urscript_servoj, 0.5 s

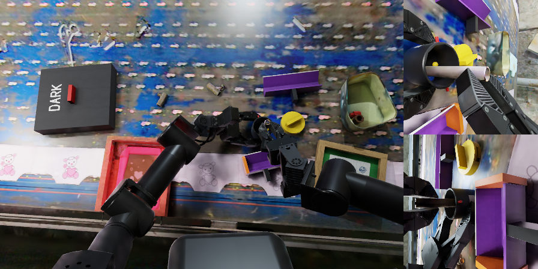R joints -49 -60 81 -125 96 -13 53, 453 -130 106, 74 20 -64, -26 96 0, 18. L joints -33 8 -42 -55 2 -1 -51, 471 -126 15, 10 -88 -46, -99 -11 0, 72. Camera 153 -3 1015, 28 9 -95, 4 -100 -8
servoj([-0.8474, -1.0460, 1.4100, -2.1809, 1.6777, -0.2266, 0.9198]) # right
rq_move(210) # right
servoj([-0.5681, 0.1322, -0.7310, -0.9513, 0.0432, -0.0203, -0.8864]) # left
rq_move(77) # left

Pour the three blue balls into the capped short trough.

servoj([-0.8836, -0.9847, 1.3957, -2.1000, 1.6469, -0.2618, 0.9116]) # right
rq_move(255) # right
rq_move(178) # left
